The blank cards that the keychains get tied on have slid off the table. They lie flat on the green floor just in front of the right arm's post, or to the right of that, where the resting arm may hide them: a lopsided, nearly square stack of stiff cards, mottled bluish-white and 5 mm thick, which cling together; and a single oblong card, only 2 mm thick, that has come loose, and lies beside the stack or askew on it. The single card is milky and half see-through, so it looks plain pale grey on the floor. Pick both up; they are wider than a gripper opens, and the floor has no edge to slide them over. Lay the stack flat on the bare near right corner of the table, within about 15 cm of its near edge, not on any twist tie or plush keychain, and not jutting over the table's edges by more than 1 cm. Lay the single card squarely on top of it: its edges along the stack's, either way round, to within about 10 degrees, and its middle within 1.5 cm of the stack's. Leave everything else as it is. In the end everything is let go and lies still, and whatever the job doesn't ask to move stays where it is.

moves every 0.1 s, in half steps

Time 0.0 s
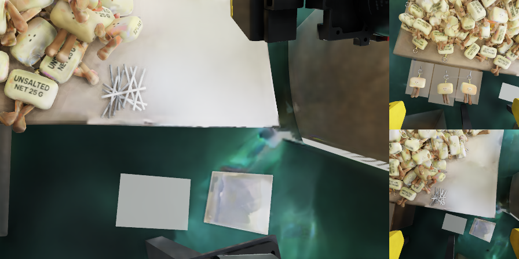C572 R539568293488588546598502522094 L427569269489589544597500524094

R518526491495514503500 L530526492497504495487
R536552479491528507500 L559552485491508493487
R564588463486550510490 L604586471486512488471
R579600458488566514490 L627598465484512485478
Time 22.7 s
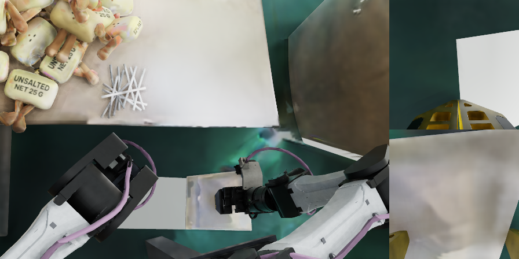C572 R596757251490599496599510506084 L518759252534594497594466494000

R488506496 L497508495
R488504496 L497508495
R484504496 L497508495
R484504496 L497508495
R484504496 L497508495
R484504496 L497508495
R484504496 L497508495
R486502496 L497508495
R486502496 L497508495
R486502496 L497508495
R486502496 L497508495
R488502496 L497508495
R488502496 L497508495
R488502496 L497508495
R488502496 L497508495
R488502496 L497508495
R488502496 L497508495
R488502496 L497508495
R488504496 L497508495
R490502496 L497508495
R488502496 L497508495
R486502496 L497508495
R475504494499500508500 L497508495
R463504490498500512500 L497508495
R446494486496500528500 L497508495
R430484479493500543500 L497508495
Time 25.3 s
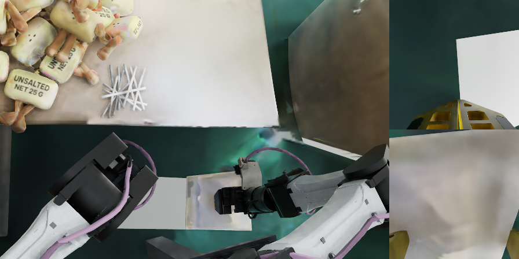C572 R596757250489599495599511506084 L518759252534594497594466494000

R430476481494498552500 L497508495
R430468483495498556500 L497508495
R440466493508494554500 L497508495
R446464496516490551500 L497508495
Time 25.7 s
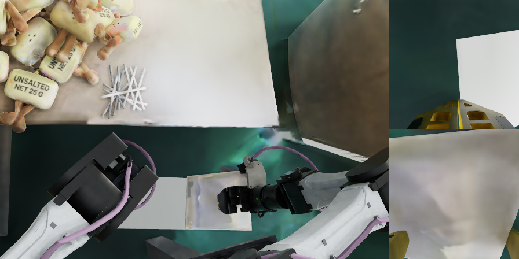C572 R596756251477597494597524507085 L518759252534594497594466494000

R450462496527488549500 L497508495
R454460497532486543500 L497508495
R454460497539486538500 L497508495
R454458497541486537500 L497508495
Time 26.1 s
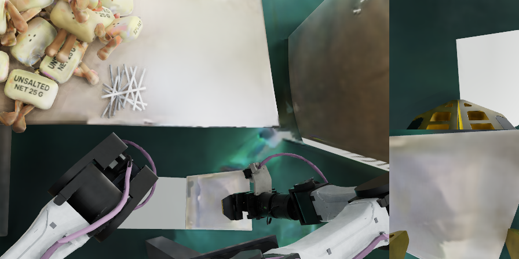C572 R597754250467594507594531516085 L518759252534594497594466494000

R454458497541486535500 L497508495
R454456499541486535500 L497508495
R456458499540488530500 L497508495
R473466502539492520500 L497508495
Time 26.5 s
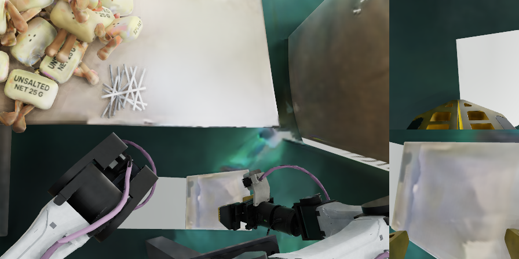C572 R590750248454586521588541526085 L518759252534594497594466494000

R499474506537502508500 L497508495
R515480510536510500500 L497508495
R512480512528520500500 L497508495
R508480513522526503500 L497508495
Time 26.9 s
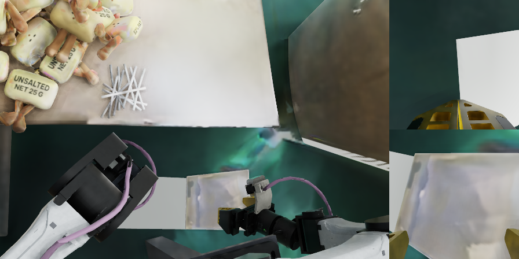C572 R591749248454582535588538527085 L518759252534594497594466494000

R506478515516528504500 L497508495
R504476513511528508500 L497508495
R508474511508528511500 L497508495
R521470511506526513500 L497508495
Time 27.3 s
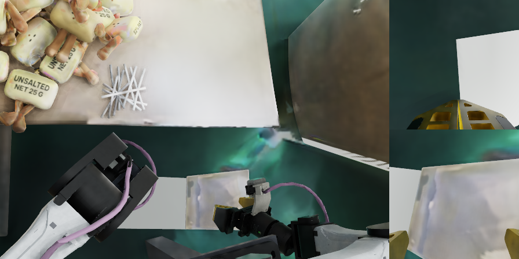C572 R588747249454578543589542518085 L518759252534594497594466494000

R529472511504522511500 L497508495
R533472509502516510500 L497508495
R533474507501510506500 L497508495
R530476505501508504500 L497508495
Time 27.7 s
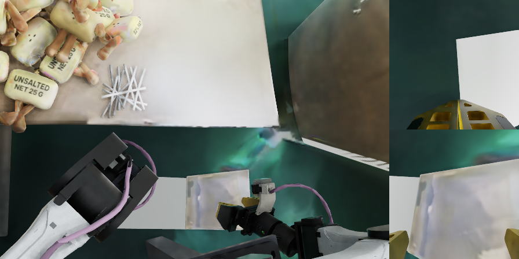C572 R589747250454576546588545513085 L518759252534594497594466494000

R520478503501506504500 L497508495
R520478503503506505500 L497508495
R522478503504506503500 L497508495
R522480503504506501500 L497508495
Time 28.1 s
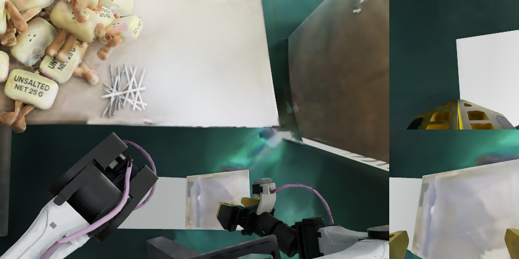C572 R589746250453575546587547512085 L518759252534594497594466494000

R522482503 L497508495
R522484503 L497508495
R524488504 L497508495
R518492503 L497508495
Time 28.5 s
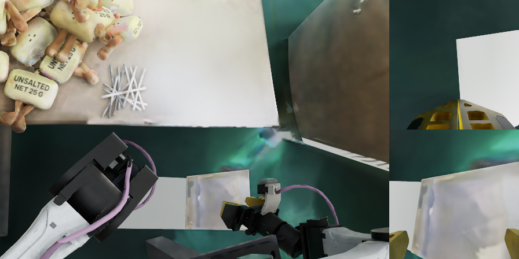C572 R592744250454575548588546511085 L518759252534594497594466494000

R508496499 L497508495
L497508495
R496502499 L497508495
L497508495
L497508495
R496502499 L497508495
R496502499 L497508495
L497508495
R496502499 L497508495
L497508495
R502508498487496494500 L497508495
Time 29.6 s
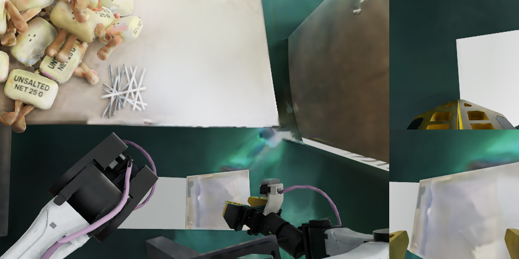C572 R592744250455575549588546511085 L518759252534594497594466494000

R508514499476492486500 L497508495
R520524499457486475500 L497508495
R540532500443482463500 L497508495
R561540499437482452500 L497508495
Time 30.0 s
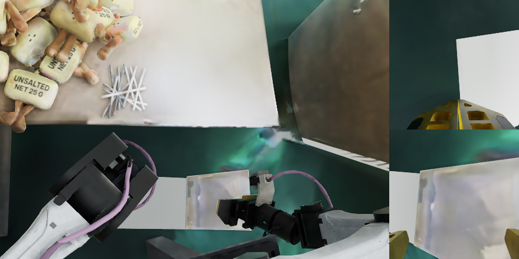C572 R589746251456585529590543510085 L518759252534594497594466494000

R572542495434484445500 L497508495
R566546490434484441500 L497508495
R555546486434484441500 L497508495
R545538485445486449500 L497508495
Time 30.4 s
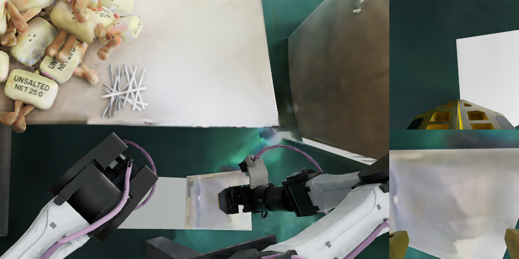C572 R594751253475597497596525513085 L518759252534594497594466494000

R530534478456490459500 L497508495
R514534472472498471500 L497508495
R507534471481502481500 L497508495
R496530475488502488500 L497508495
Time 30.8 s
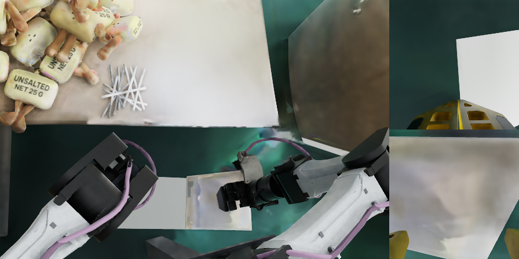C572 R596754251487598484598515513085 L518759252534594497594466494000

R493524483493500493500 L497508495
R490520486495500495500 L497508495
R488518486 L497508495
R490520488 L497508495
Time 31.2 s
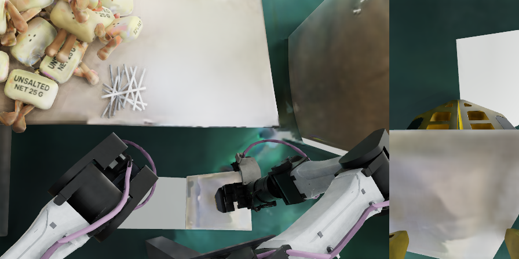C572 R595755251487598482598515512085 L518759252534594497594466494000

R490520488 L497508495
R492520489 L497508495
R493518491 L497508495
R495518491 L497508495
R495518491 L497508495
R495516491 L497508495
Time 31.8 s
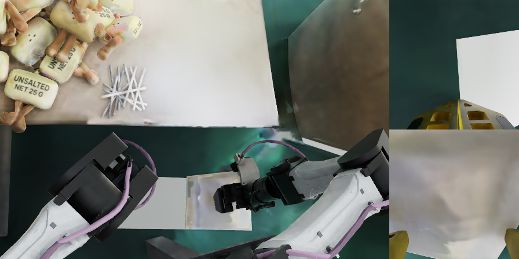C572 R595755250487597482598515511085 L518759252534594497594466494000

R495516491 L497508495
R495516491 L497508495
R495516491 L497508495
R495516491 L497508495
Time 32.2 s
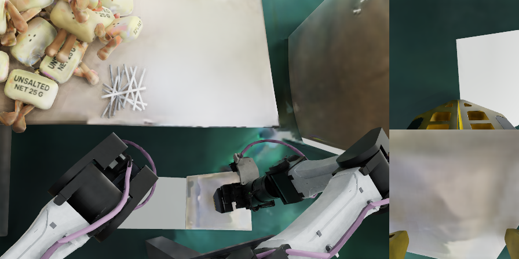C572 R595755250488597481598515512085 L518759252534594497594466494000

R495516491 L497508495
R495516491 L497508495
R495516491 L497508495
R495516491 L497508495
R481510491500500500500 L497508495
R465504489499500504500 L497508495
R465502489500500502500 L497508495
R471500491500500500500 L497508495
R471496491498500498500 L497508495
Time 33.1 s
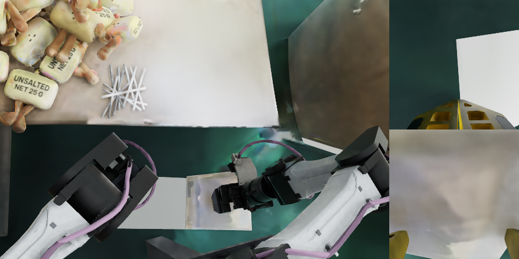C572 R593756250489598481598513512085 L518759252534594497594466494000

R475492492499500496500 L497508495
R492490501500500490500 L497508495
R509488507502500486500 L497508495
R521490511502500486500 L497508495
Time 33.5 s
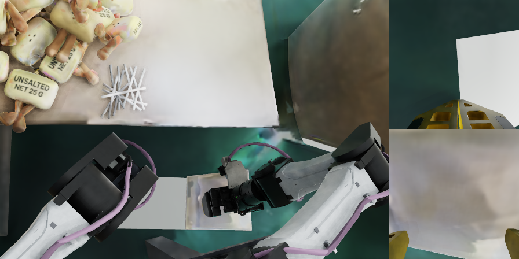C572 R587755248489597480598513512085 L518759252534594497594466494000

R526490514502500488500 L497508495
R528490514502500490500 L497508495
R526490514501500492500 L497508495
R524490514501500492500 L497508495
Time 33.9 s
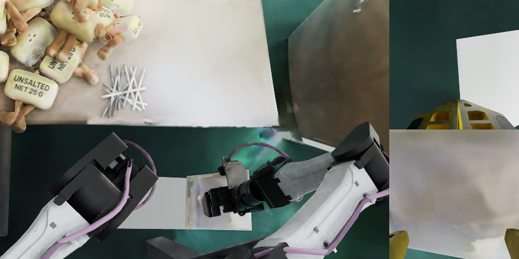C572 R588755248491598480599511512085 L518759252534594497594466494000

R524490514503500492500 L497508495
R522490514503498494500 L497508495
R519490511 L497508495
R513494508 L497508495
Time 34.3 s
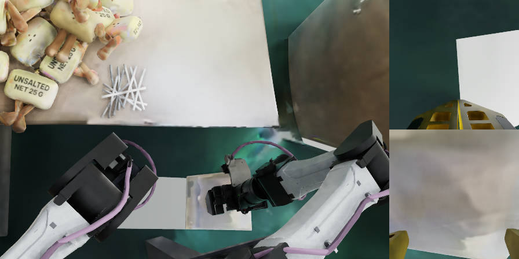C572 R591754249494598481599509512085 L518759252534594497594466494000

R504498503 L497508495
R496500497 L497508495
R495500495 L497508495
R495502495 L497508495
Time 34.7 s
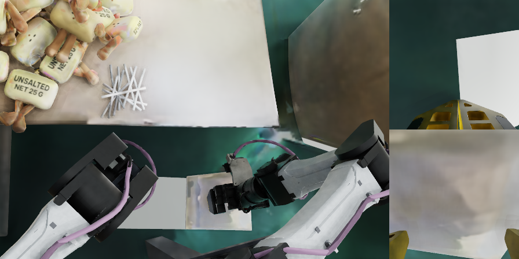C572 R591754250494598481599508512085 L518759252534594497594466494000

R496502497 L497508495
L497508495
L497508495
L497508495
L497508495
L497508495
R518500501499502504500 L497508495
R534498503501502506500 L497508495
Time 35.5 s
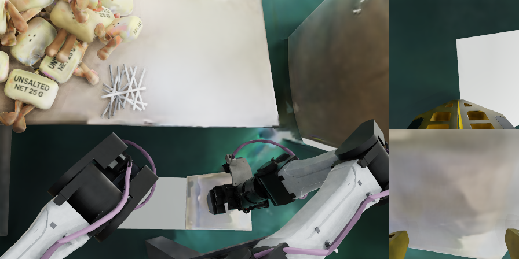C572 R592754250493598481599509513085 L518759252534594497594466494000

R542496504501500508500 L497508495
R534496501501500506500 L497508495
R512500500499500508500 L497508495
R498506498499498508500 L497508495
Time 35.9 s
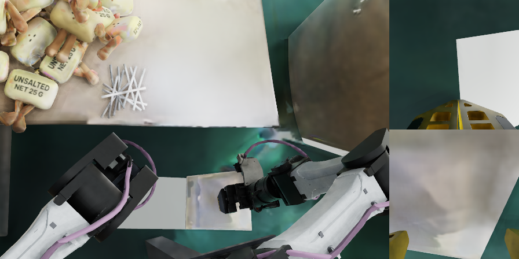C572 R598754250493598481599510512085 L518759252534594497594466494000

R494512499 L497508495
R488518496 L497508495
R471520489499500506500 L497508495
R456520483499502508500 L497508495
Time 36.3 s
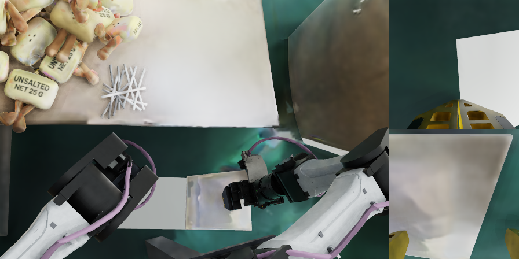C572 R601755252494598482599509513085 L518759252534594497594466494000

R452518481496502510500 L497508495
R458516483499502508500 L497508495
R463514488499502508500 L497508495
R467514491499502508500 L497508495
